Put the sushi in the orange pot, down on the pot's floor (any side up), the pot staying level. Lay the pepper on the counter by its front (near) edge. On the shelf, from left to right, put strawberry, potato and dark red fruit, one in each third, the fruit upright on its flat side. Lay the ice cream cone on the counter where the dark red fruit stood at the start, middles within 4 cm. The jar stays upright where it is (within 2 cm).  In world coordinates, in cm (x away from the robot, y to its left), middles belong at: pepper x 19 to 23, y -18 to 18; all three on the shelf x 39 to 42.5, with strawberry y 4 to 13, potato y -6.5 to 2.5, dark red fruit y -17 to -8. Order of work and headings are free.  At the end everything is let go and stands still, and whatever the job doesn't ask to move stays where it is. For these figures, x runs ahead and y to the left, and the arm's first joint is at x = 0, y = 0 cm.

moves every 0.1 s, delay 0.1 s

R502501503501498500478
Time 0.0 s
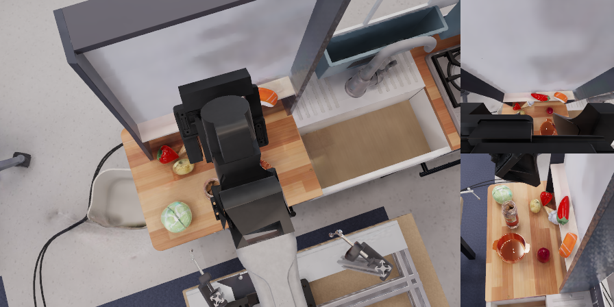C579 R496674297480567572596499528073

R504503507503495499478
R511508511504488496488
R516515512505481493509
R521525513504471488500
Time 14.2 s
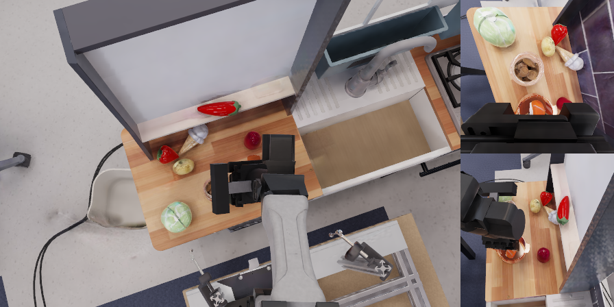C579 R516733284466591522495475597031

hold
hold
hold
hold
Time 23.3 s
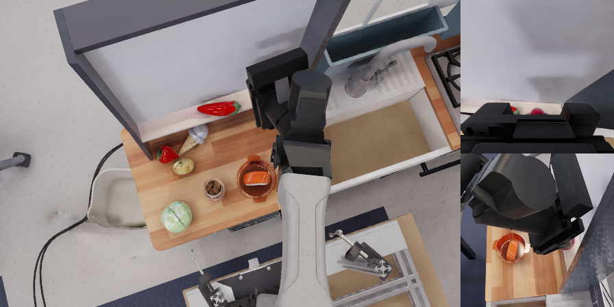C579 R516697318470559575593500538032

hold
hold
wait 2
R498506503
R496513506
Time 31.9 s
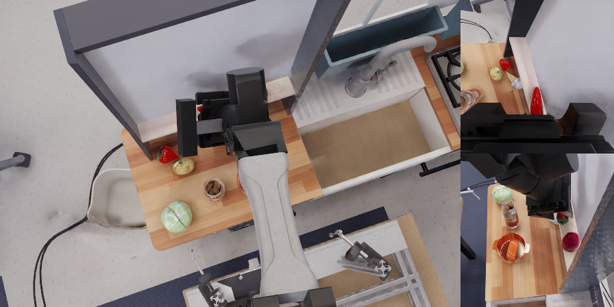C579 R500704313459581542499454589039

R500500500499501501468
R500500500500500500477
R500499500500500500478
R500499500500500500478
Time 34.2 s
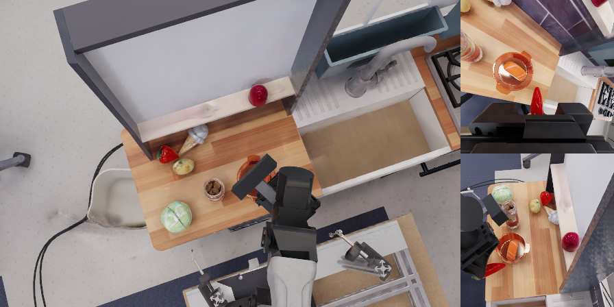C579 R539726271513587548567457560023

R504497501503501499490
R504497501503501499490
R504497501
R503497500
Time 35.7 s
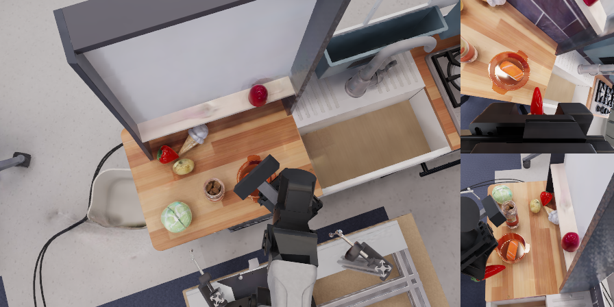C579 R540725272515585551568454557023

R497523504497503497490
R498524502498503498490
R498521502499503499490
R500514502
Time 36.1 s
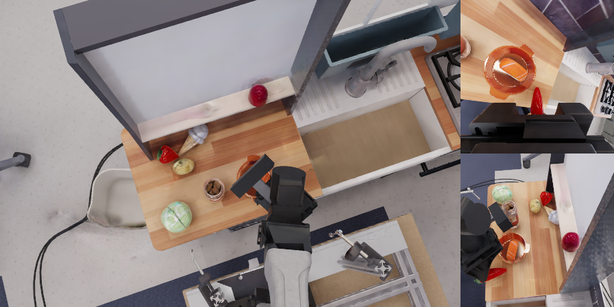C579 R540732271519587546567455559023

R500510501500502500490
R500505502
R499503502
R499502501
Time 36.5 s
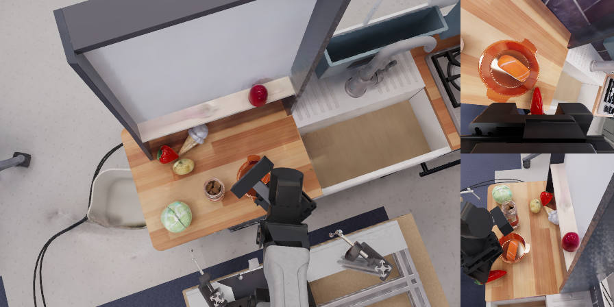C579 R540735271520587545567454558023

R499502501
R498502500
R498502500
R499502500
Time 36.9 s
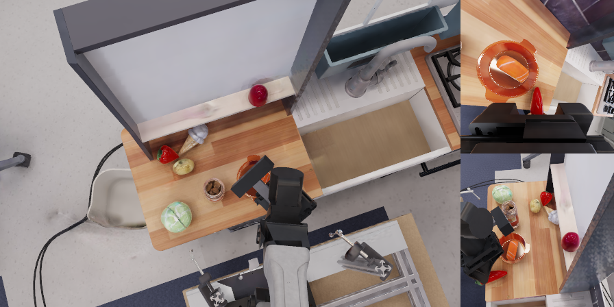C579 R540735271520587545568454558023

hold
hold
hold
hold
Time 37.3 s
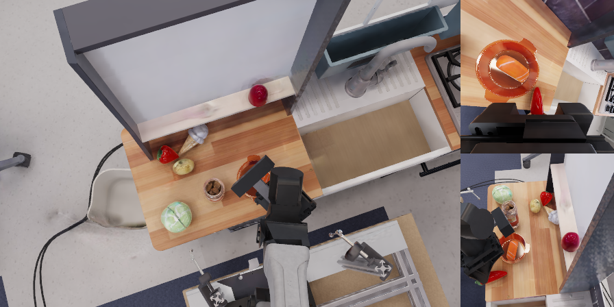C579 R540736271520587545568455557023

R499499501501500500540
R499499501501500500540
R499498500500500500540
R499498500500500500523
R495494496498500501500
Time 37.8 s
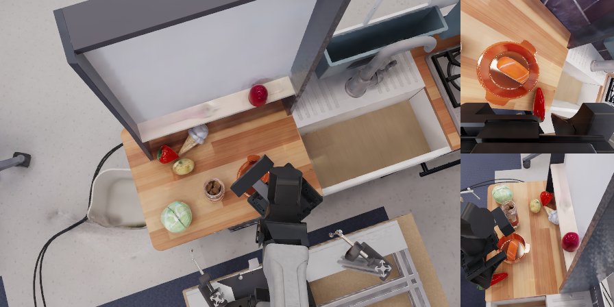C579 R540736271520587545568454557066

R491489492496500502500
R481475492496501504500
R473462495498502506500
R465451502501503508500
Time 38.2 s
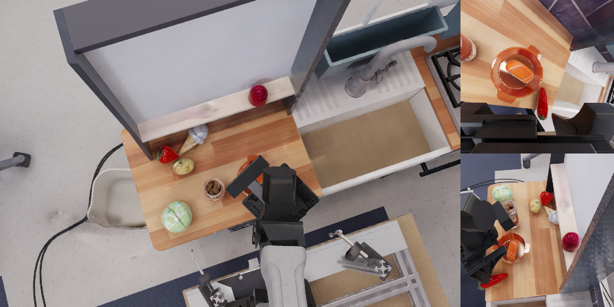C579 R536732271517588544568457559068

R462448503503505510500
R463452505506507517500
R466455508510508524500
R471458513517508535500
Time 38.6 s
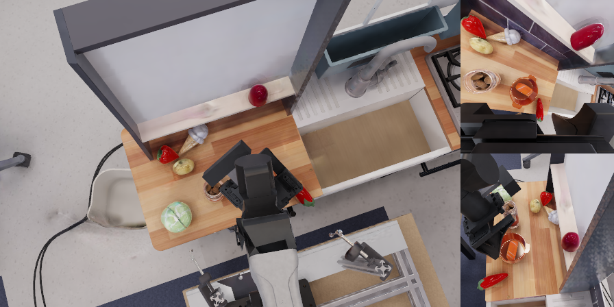C579 R523716276508585552574459554068

R471459520523507543500
R474459524528506548500
R472457528531503550500
R468468527528501547500
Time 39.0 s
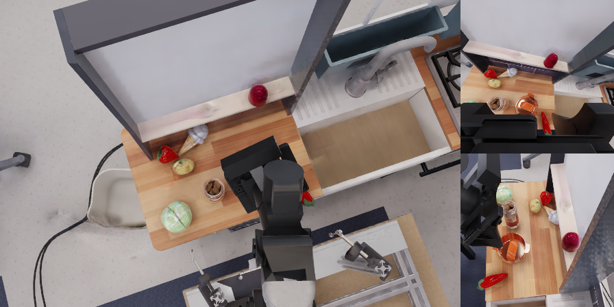C579 R519704282486568572591480536068

R465474527526499543500
R460487530520497532500
R459494533516498523500
R454506540511498515500
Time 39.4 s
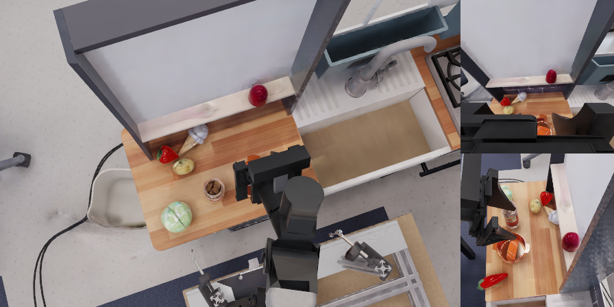C579 R512702288470545584595508530068

R453517545509500510500
R461524543505503506500
R470522539504505504500
R481509533506506503500
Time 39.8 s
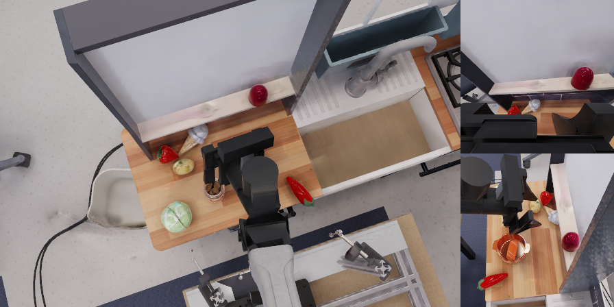C579 R494715298459543581591519536068

R487501527506505503500
R493497519505504502500
R496499512503503501500
R498496509502502501500
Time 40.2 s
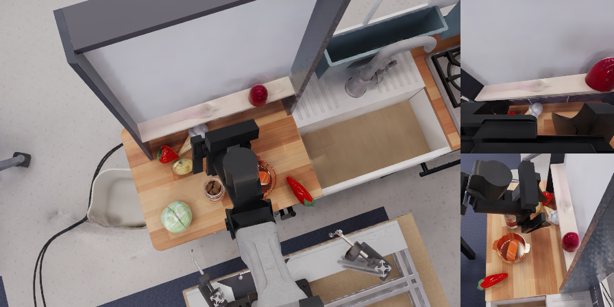C579 R489722303462543582592520533068

R499494507
R499493506
R499493506
R499493506
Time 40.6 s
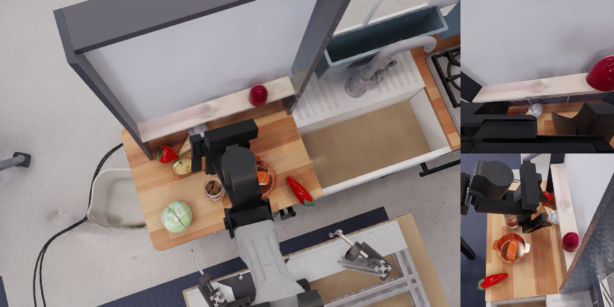C579 R489722303462543582593520532068

R499493506
R499494505
R499495504
R500498502
hold
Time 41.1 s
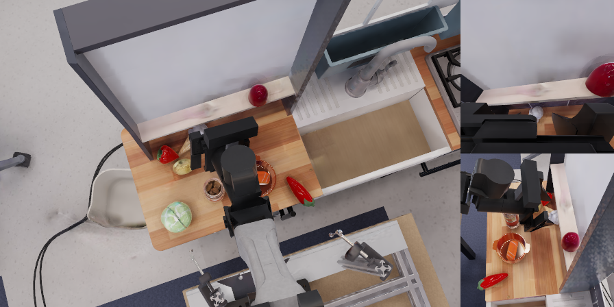C579 R489720305462541583593520532068

hold
hold
R497503504502500500500
R494506508504500501500
R491514510504500501500
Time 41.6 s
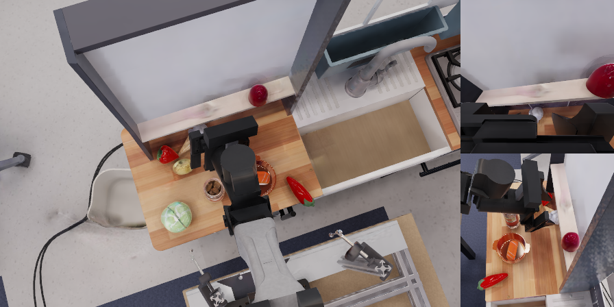C579 R488720305462541583593520532068

R489519511503500501500
R490519510
R491518509
R494512507502500501500
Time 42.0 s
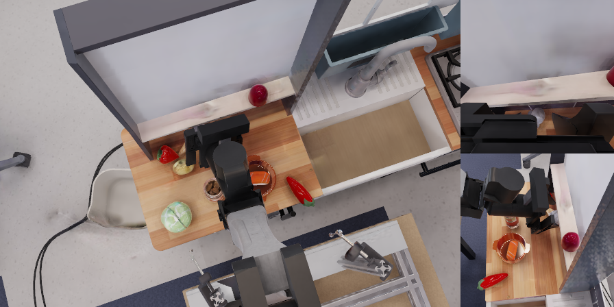C579 R485729308462541583592520532068

R496509504501500500500
R498502502
R498498502
R498497502
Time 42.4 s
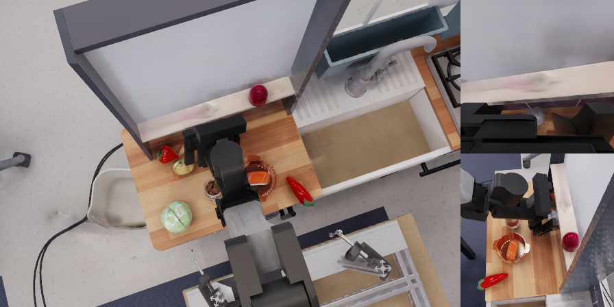C579 R484733309462542582593520532068

R498498501
hold
hold
hold
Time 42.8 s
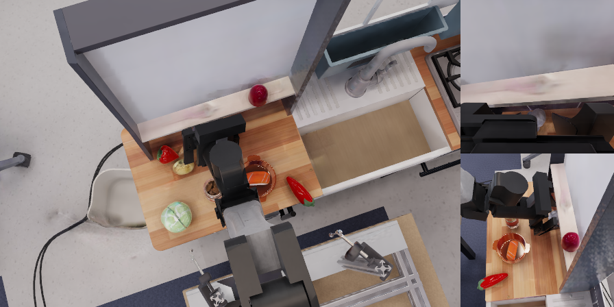C579 R484732310462541583592520532068

hold
hold
R500501499499500500460
R500501499499500500460
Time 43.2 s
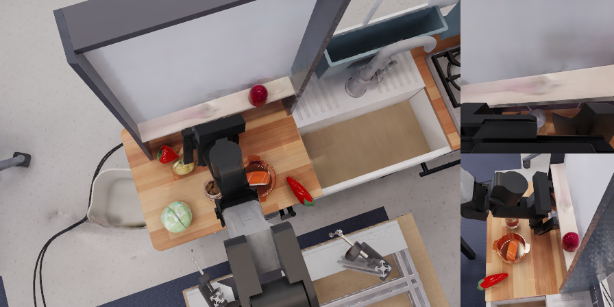C579 R484732310462540583592520533068

R500501499499500500460
R501501499499500500461
R500501499499500500461
R501501499499500500461
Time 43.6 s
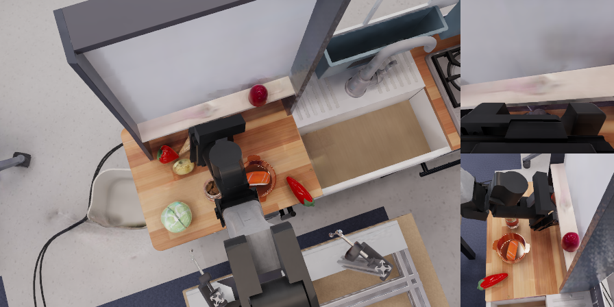C579 R484732310462540583592520532039

R507500495497501500490
R513499490495501499490
R529499491495504499490
R543499493496506500490
R561505495496510500490
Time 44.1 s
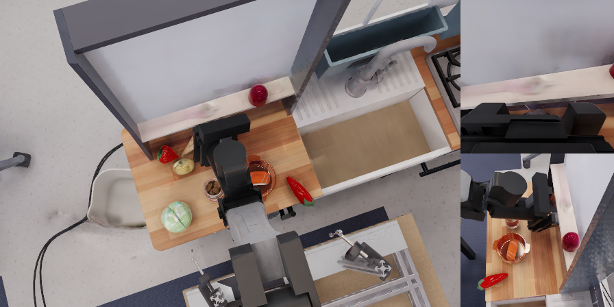C579 R488730310464542584593521529039

R570511493494511499490
R563500491495507499490
R552485490497503499490
R531475491500499499490
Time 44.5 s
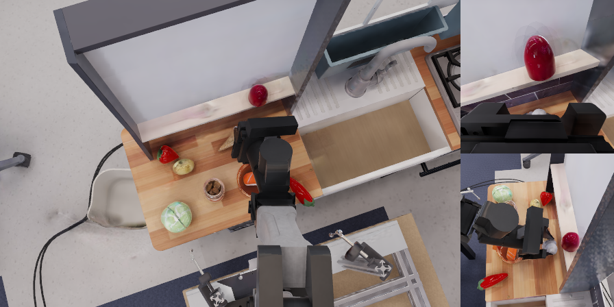C579 R511731310478546586597523512039

R518472494502496499490
R507478497503495498490
R503484497504495498490
R501492497502496498490
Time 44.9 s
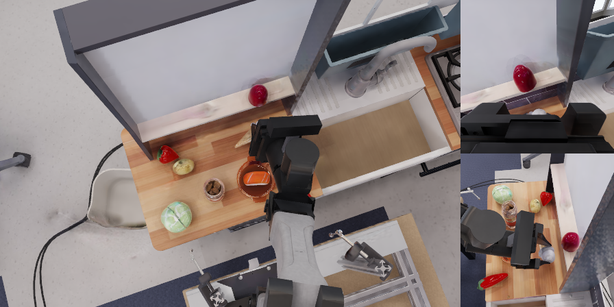C579 R518723310479542588597522512039

R501494498502497499490
R501496498
R502496499
R502496499
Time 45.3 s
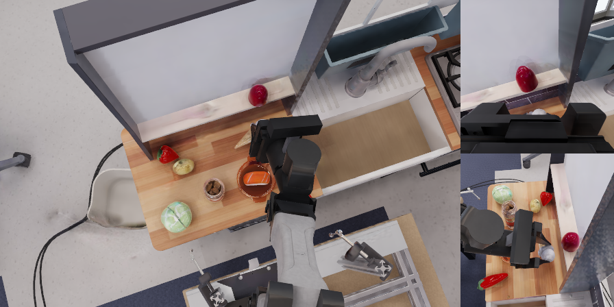C579 R518722310477542588596522514039

R502496499
R502496499
R501497499
hold
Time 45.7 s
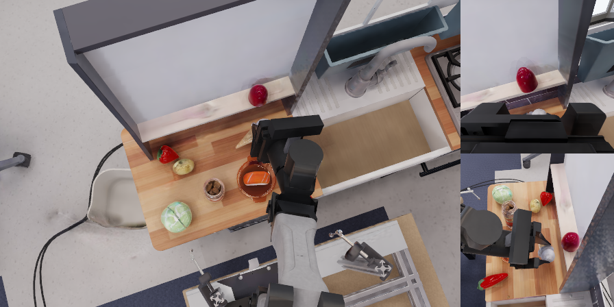C579 R518721310477541588596521516039

hold
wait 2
R500504501501501499490
R500507503504501499490
R500516503504501499490
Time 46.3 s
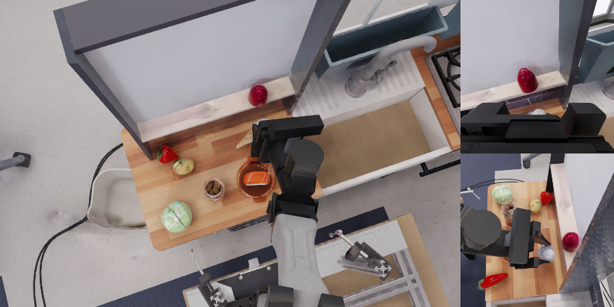C579 R518721310476540589596521516039

R500524503503501499490
R500526501501501499490
R500522501501501499490
R501514503502501499490
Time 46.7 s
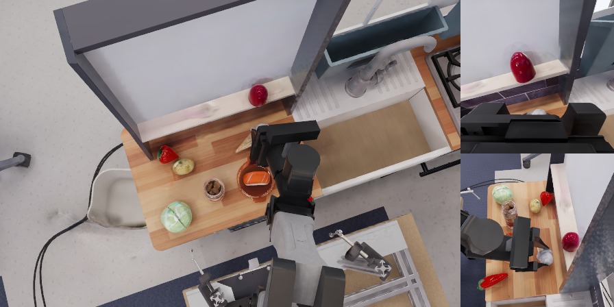C579 R518729309476541588596521516039

R502511504501501499490
R502506504
R502503503
R501502503
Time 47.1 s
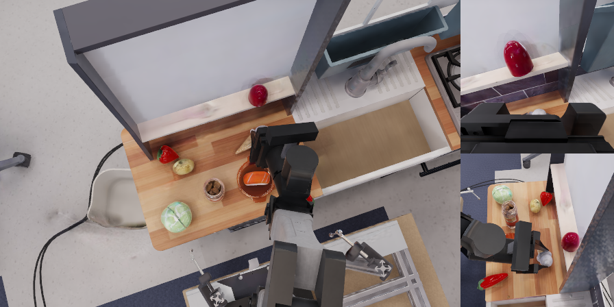C579 R518732309476542588596521516039

R501502503
R500502503
R501502502
R501502502
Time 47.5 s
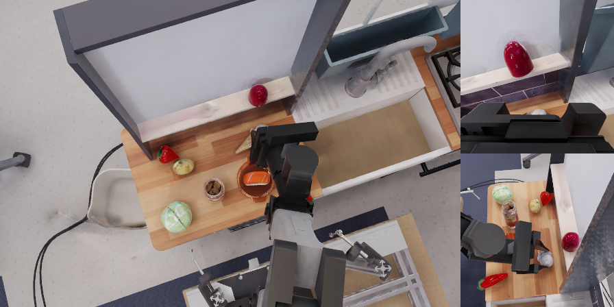C579 R518732309476541588596521516039

hold
hold
hold
hold
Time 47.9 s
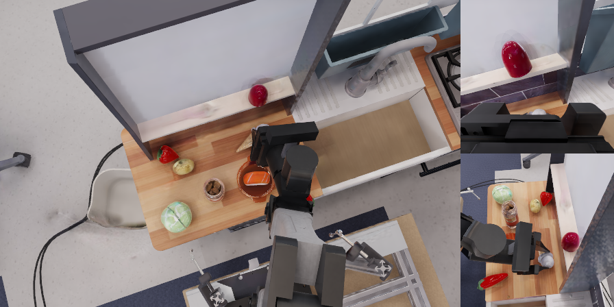C579 R519732310477541589597520515039

hold
R499501498
R499501498499500501525
R499500498499500501525
R499500498499500501524
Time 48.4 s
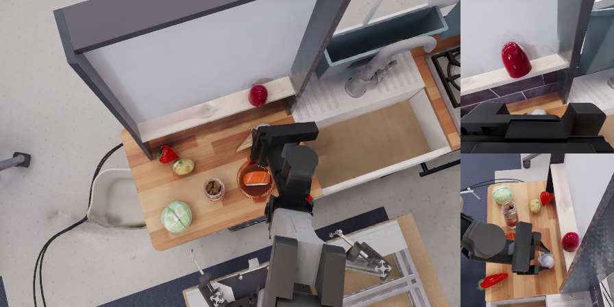C579 R519732310478540589597520515049

R499500498499500501505
R500500492495500501500
R501501486491500502500
R496488481491498500500
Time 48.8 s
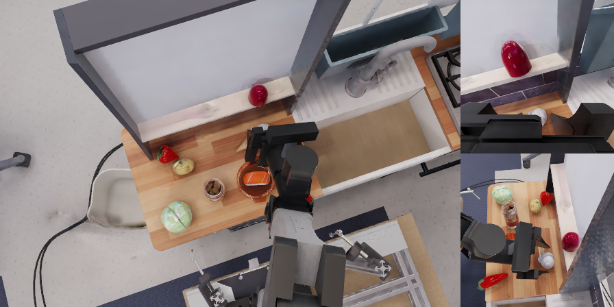C579 R519732310478541588597520515063

R491476480492496498500
R475468480493492492500
R461468480493488487500
R446471478493485483500
